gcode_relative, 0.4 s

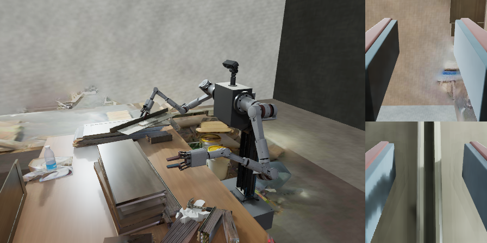R 630 -653 183, 54 34 -77, 53 -85 0, 38. L 751 569 358, 100 0 0, 0 1 -100, 31. Base. Head 0 35. Camera 1063 1549 949, -34 -88 -34, -93 36 0

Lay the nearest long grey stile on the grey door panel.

T1 G91 G1 X-17.0 Y-7.2 Z18.4 A0.3 B0.2 C0.3 S39.4
T2 G91 G1 X0.0 Y0.0 Z0.0 A0.0 B0.0 C0.0 S31.6
